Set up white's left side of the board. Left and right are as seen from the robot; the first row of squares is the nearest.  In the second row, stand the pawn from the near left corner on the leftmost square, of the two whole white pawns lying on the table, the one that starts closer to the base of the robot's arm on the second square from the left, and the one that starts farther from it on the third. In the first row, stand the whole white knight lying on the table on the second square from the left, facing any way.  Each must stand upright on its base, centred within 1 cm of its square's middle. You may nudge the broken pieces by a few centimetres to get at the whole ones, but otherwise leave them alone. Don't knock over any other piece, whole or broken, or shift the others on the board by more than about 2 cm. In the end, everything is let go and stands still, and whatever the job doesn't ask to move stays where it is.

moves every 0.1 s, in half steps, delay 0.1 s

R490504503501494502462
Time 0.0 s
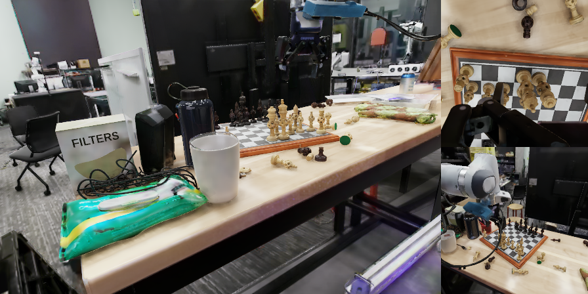C519 R550517422494600506406496467088e624433320

R480506503501490502462
R449516508502474503464
R423524509504462505474
R385536512504442505483
R356544513504428505493
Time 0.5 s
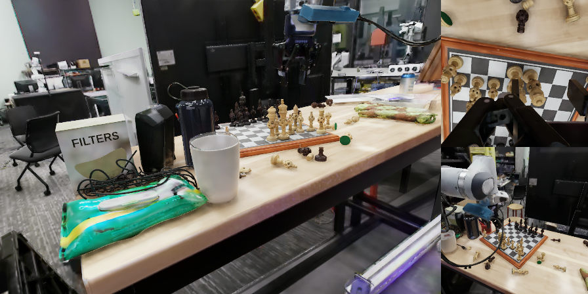C519 R546518422492599508409496459057e623432322

R336552516506416505500
R328558519508410504500
R334552520507414502500
R342544521506418501500
R362538521503434500500
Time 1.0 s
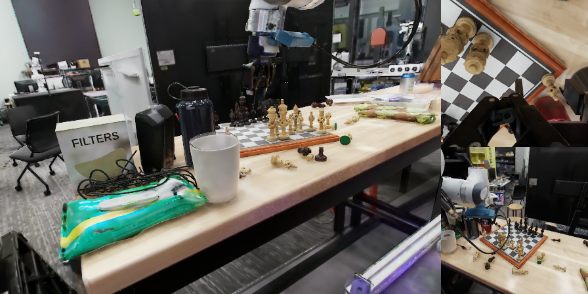C519 R521528423486599509439499421050e613430337

R382538521501446502500
R416536517500464503500
R443534514500476503500
R465520510500486503500
R478506506500492503500
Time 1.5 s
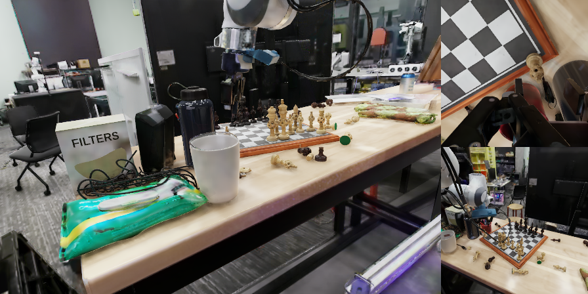C519 R503537425485599506466501406050e600431350

R484496505498494504500
R485492503
R487492502
R487492502
R490494503
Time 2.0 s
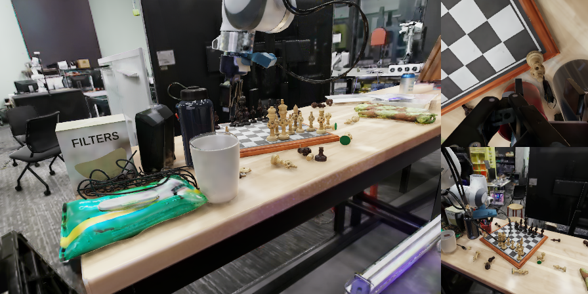C519 R501537425484599506468501405050e599431351

R491498501
hold
hold
hold
hold
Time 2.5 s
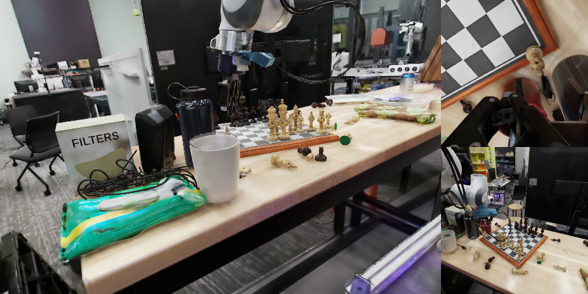C519 R500537426483598505470500405050e598432352

hold
R503498498
R503498498
R503498498
R503498498
R503498498
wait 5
R502510499
R500522497
R500544497
R498564497
R494576502
R491580504
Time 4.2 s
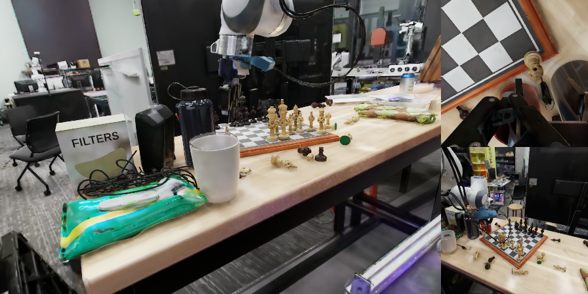C519 R500541425484599504470499405050e597432353

R489570505
R489558505
R491542504
R491532504
R492522503504500502460
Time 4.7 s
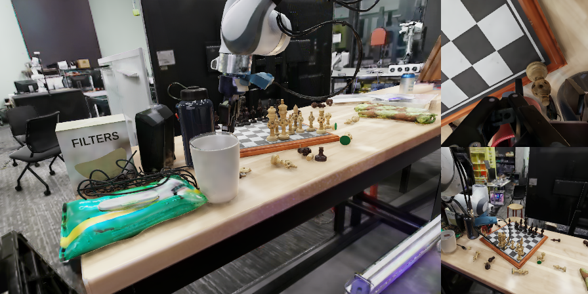C519 R500551425485599504469499405050e593433357

R494516502504500502460
R495512504504500502460
R495510504504500502463
R495510504504502502472
R495510504504502502479
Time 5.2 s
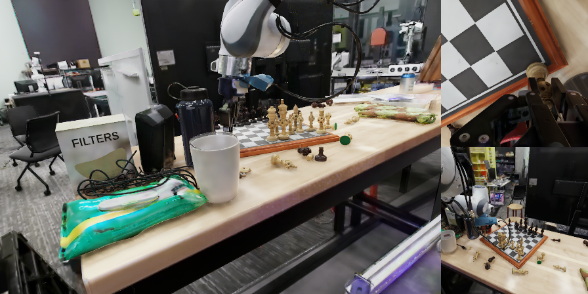C519 R499552425484599504470499405021e592434357

R497500502503500500479
R498488501503500500479
R500474500
R500458500
R501458502
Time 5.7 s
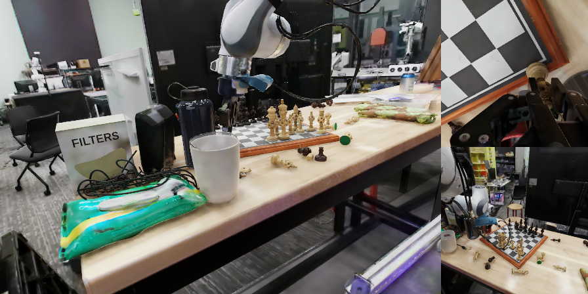C519 R499551426483598505470500405021e592434357

R503464498
R506474495
R508482494
R508486494
R508488494
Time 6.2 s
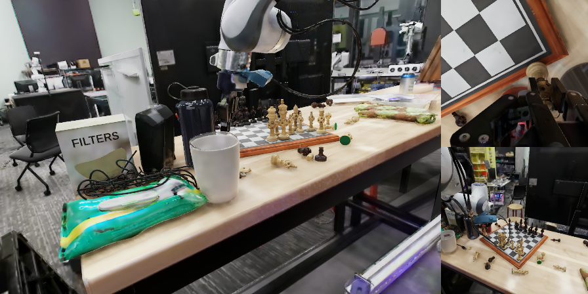C519 R498548426482598506470500405021e594433356

R506488498
R504490499
R503494500
hold
hold
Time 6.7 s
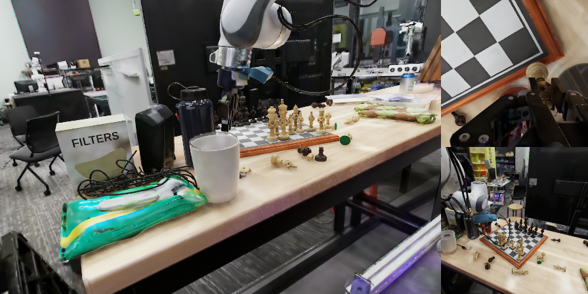C519 R499546425483598505470500405021e594433355

hold
hold
hold
hold
hold
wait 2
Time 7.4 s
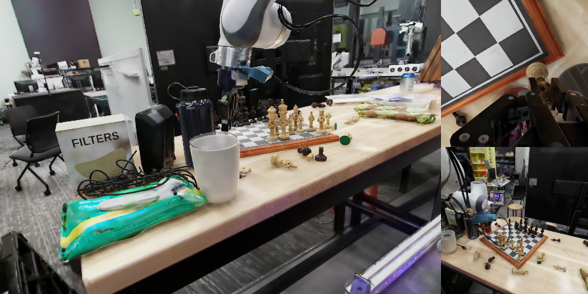C519 R499546425484598506469500405021e595433355

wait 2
R505504514497502500490
R509506526496506501490
R518512551494512502490
R521516574491516504490
R518518576491516504490
R511516569489514505490
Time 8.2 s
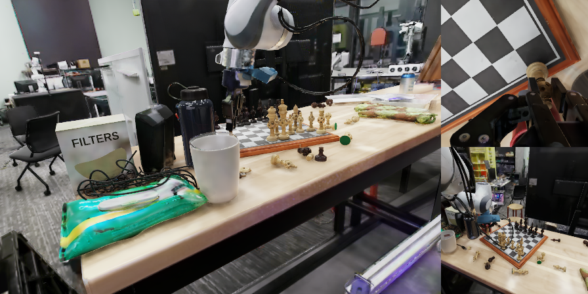C519 R503547432484599506464499407021e594433357

R500520544491506504490
R490520524492502506490
R487518509494498505490
R486514505496496505490
R488508504496496505490
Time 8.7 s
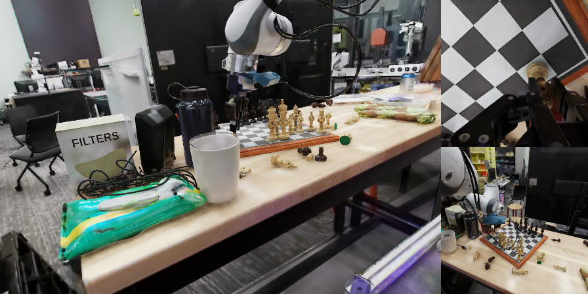C519 R505551439485599503457497410021e592435362

R488504504498496507490
R486500505498496507490
R488500504499496506490
R488500504499494506490
R488500504499494506490
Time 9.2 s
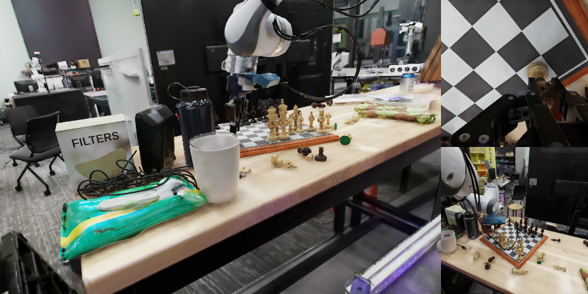C519 R505552439485599503457496410021e591435362

R489500505499496506490
R492502506
R494502505
R496502501
R496500498
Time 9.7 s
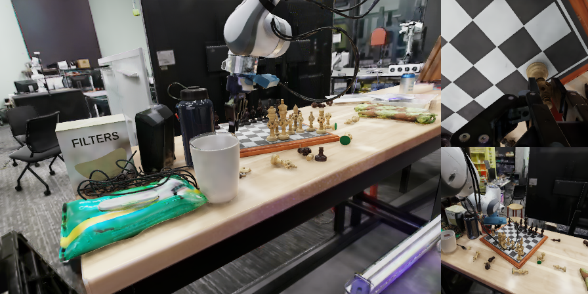C519 R504552440482598502459494409021e591435363

hold
hold
hold
hold
hold
R502500499500500500514
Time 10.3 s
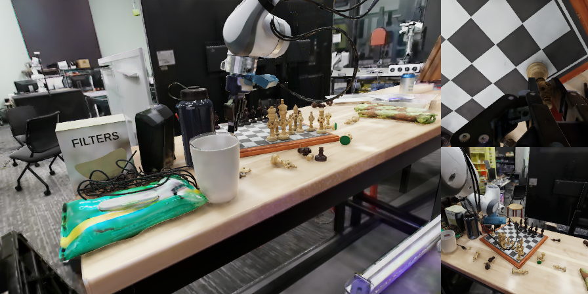C519 R504552440482598502460494409021e591436363

R502500499500500500511
R502500499500500500511
hold
R502490499
R503482498
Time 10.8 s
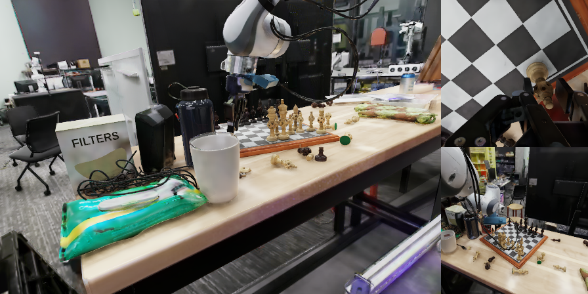C519 R504552440482598502460494409032e591436363

R505462496
R509444496
R521426482
R534414468498502497500
R557426436498506497500
R579444411498510497500
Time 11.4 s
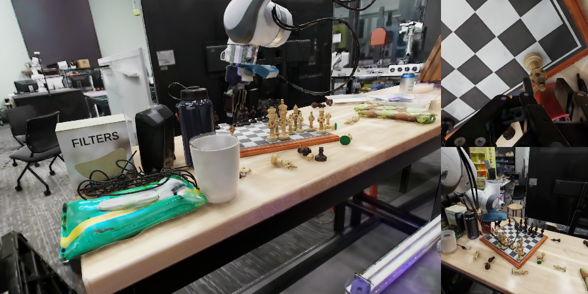C519 R504543439481598502460495408032e594434359

R600474375498524494513
R610492348501534492513
R614508333504546485510
R616518334507552480500
R620522349509548481500
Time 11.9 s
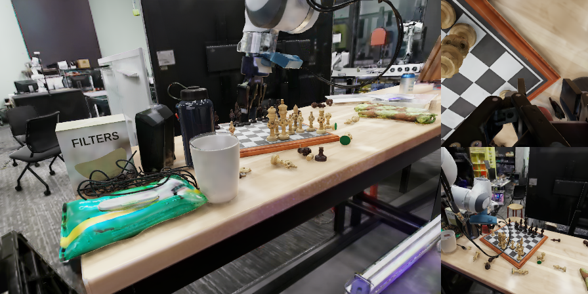C519 R517540419485599502446493416046e607430343

R623524363508540484500
R612530396506532488500
R599538418504524492500
R571538448504518495500
R546536469505512496500
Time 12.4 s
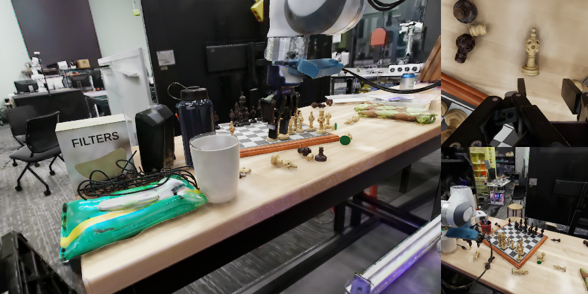C519 R531546398492600505432498427045e620431326

R527522486504510499500
R516512491504508499500
R511504495504506499500
R508500494504506499500
R508500494503506498500
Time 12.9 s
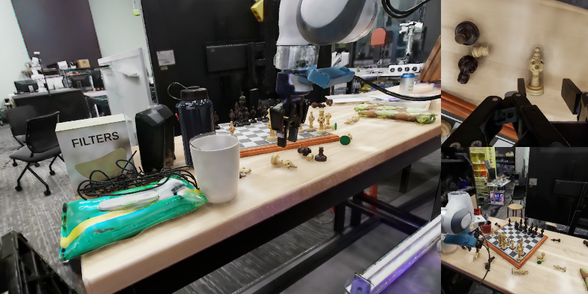C519 R536550395493600505429499429045e623432324

R510500493503506498500
R509500496
R509498499
R508498501
R508498504
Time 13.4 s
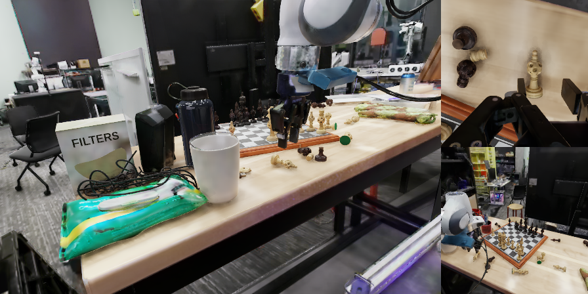C519 R536550394493600506428499431045e623432323

R506500505
R505500506
R502500506
R501500504
hold
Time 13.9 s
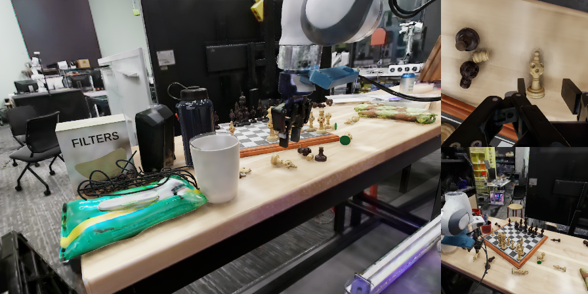C519 R537550394493600507427500432045e624433322

hold
hold
R498510501500496500500
R496522501
R496542501498494501500
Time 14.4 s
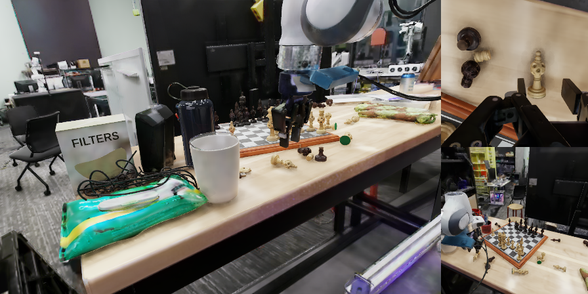C519 R537550394494600507427501431045e624432322

R494560502498494501500
R494570502498494501500
R492572503498494501500
R492562503
R492552503
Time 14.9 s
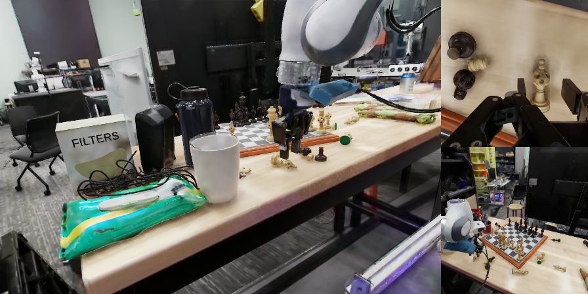C519 R537558394494600507428500431045e619431326

R494538505
R495530504
R496520505
R498514504
R498510504
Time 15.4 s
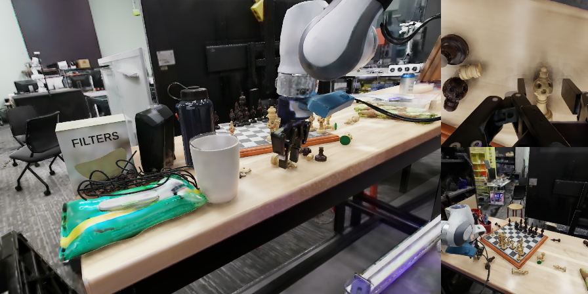C519 R536564394494600506428500430045e615430331

R498508504
R498508504
R498508504
R500508503
R500506503
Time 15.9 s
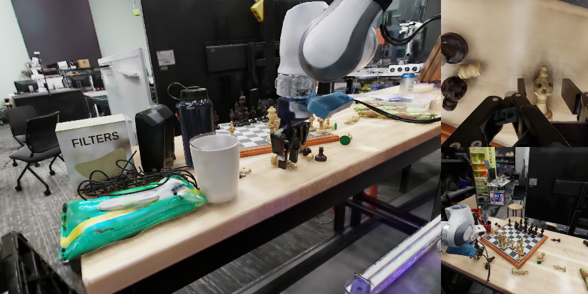C519 R536564394493600507429500430045e615430331

R501504502
hold
hold
hold
hold
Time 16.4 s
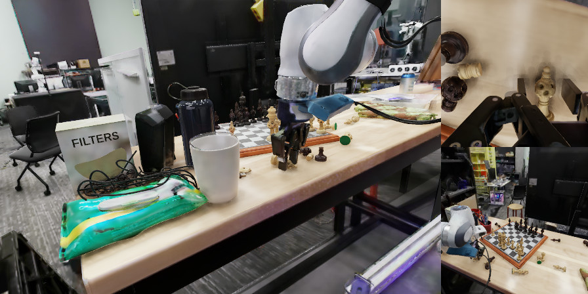C519 R536565394493600507430500429045e614430332

R500498500500500500460
R500498500500500500460
R500498500500500500460
R500498500500500500468
R500498500500500500477
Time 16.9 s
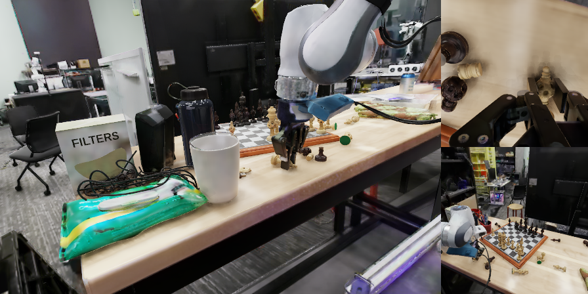C519 R536565394493600507430500429024e614430332

R500498500500500500480
R500490500500500500480
R500480500500500500480
R500460500
R499440498
R500430497
R502426496
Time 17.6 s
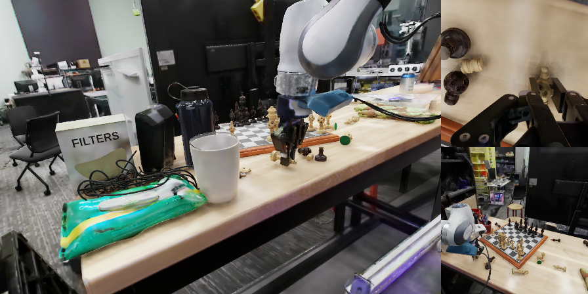C519 R536563395493600507430500429020e615430331

R504446495
R504464495
R504480492
R504490492
R502492493
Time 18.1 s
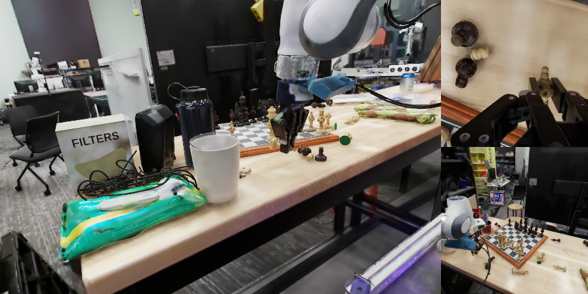C519 R536554395493599508430501429020e620431325

R502492493
R500492493
R498492494
R495494494
R496498495
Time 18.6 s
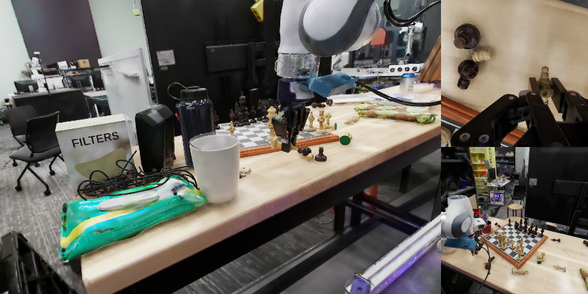C519 R536554395494600507430500429020e621432325

R496500495
R498502497
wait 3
R496502505499508498490
R491502511499514498490
R476508528499532498490
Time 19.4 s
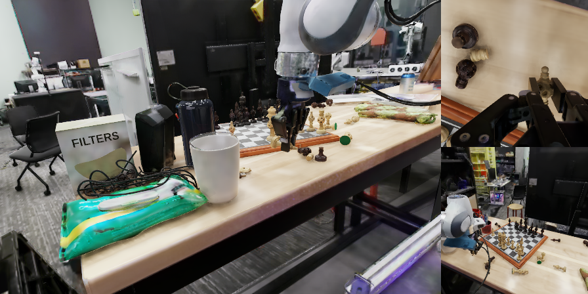C519 R536553394493600507429500429020e621431325

R457514543500548497490
R443526561499566496490
R434536575499578496490
R436542576500574497490
R439546572502566499490
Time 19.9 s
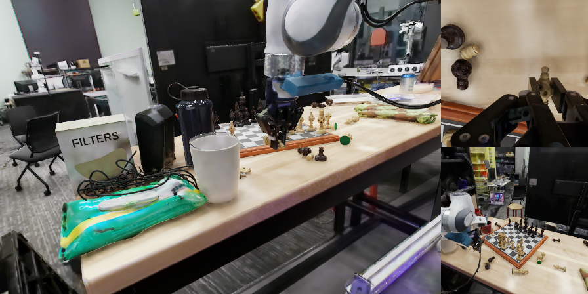C519 R530554401496600508410499455020e613430330

R453554554502548499490
R464558539503532500490
R474554526503520500490
R483546517503512500490
R487534512504506499490
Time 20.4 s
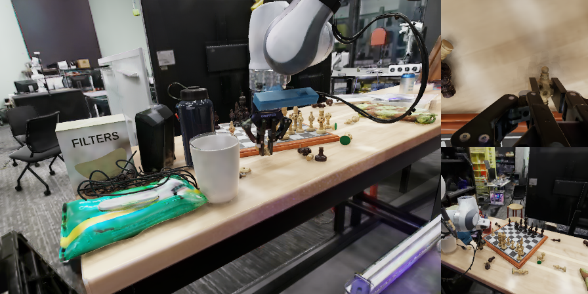C519 R524561407498600507402499479020e603430341

R488526511
R488518511
R488514511
R489510513
R491510511
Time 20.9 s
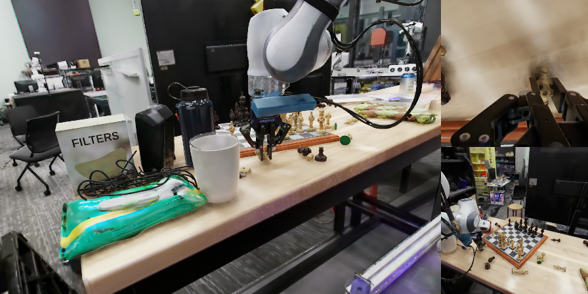C519 R524564407498600508402500480020e601430344

R491510511
R493510510
R491510509
R495508506
R495504504
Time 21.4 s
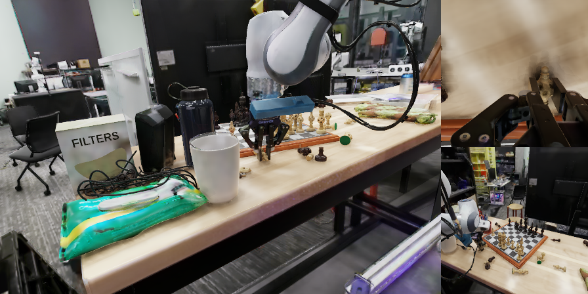C519 R523565408498600509402500481020e600431345

hold
hold
hold
hold
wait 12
R503498498500500500525
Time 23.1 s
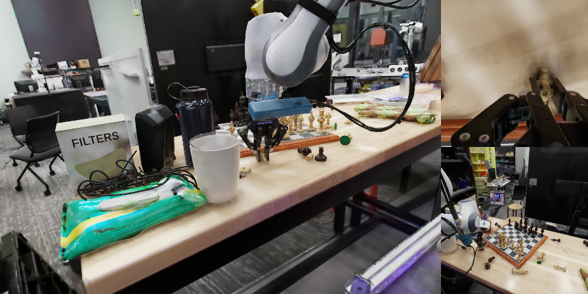C519 R522565409498600509402500481020e599431346

R503498498500500500525
R503498498500500500525
R503498498500500500516
R502488499500500500507
R502478499503500500500
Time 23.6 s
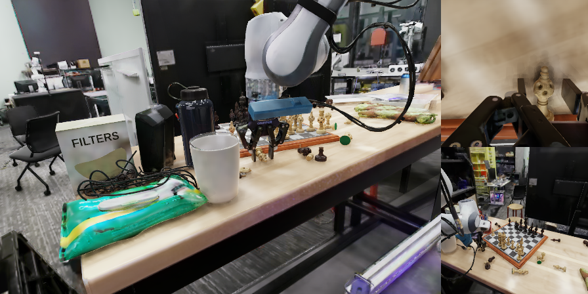C519 R522565409498600510402500481046e600431345

R503466500513500501500
R503456500523500501500
R503464498537502503500
R503476498545502507500
R507496500548500512500
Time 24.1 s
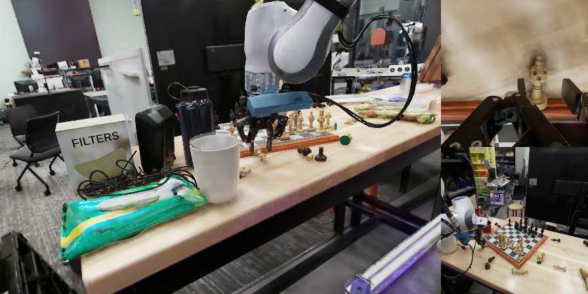C519 R521559410497598521402501480045e601430340

R512512503547498513500
R514520505538498512500
R511524505529498509500
R506522505517500507500
R501518504512500506500
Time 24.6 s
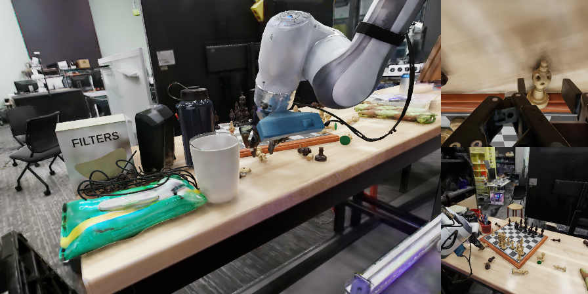C519 R522561410491588546402501479045e599431332

R496512505506500505500
R492510503
R492504503
R490500503
R488498501
